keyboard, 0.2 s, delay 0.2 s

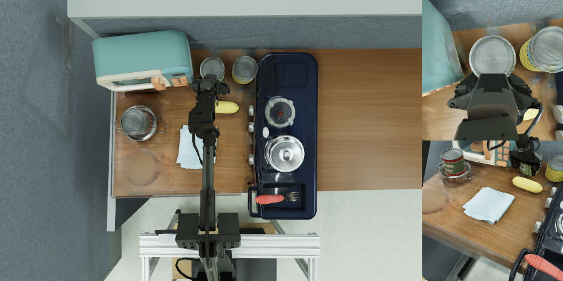R -14 720 135, 5 93 38, 99 0 -12, 51. Camera 748, -2 100 -2, 100 2 0

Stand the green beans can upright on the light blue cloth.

> d1 r1 w11 q3 x1
